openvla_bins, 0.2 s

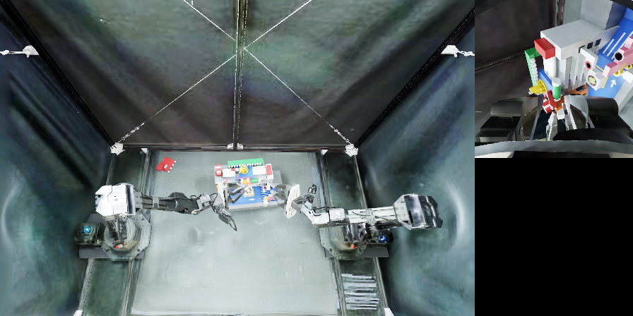R 142 122 1076, -59 -43 68, 1 84 54, 25. L 29 123 1100, 93 -27 26, 0 -70 -71, 13. Camera 1219, 3 -43 -90

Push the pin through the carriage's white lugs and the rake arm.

128 128 128 128 127 128 108 132 128 128 124 128 127 0
